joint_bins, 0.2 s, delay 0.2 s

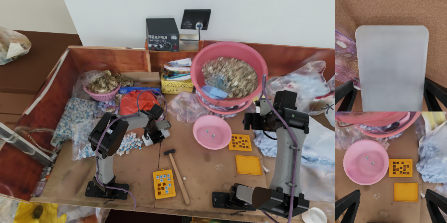R joints -12 74 91 -80 -7 -11, 272 -338 302, 47 3 -88, 2 -100 -2, 90. L joints -29 110 65 -32 7 28, 320 98 15, 12 -21 -97, -85 -53 1, 86. Camera -156 23 981, 55 2 -83, 8 -100 2

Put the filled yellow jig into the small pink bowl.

128 128 128 128 128 128 255 128 128 128 128 128 128 247
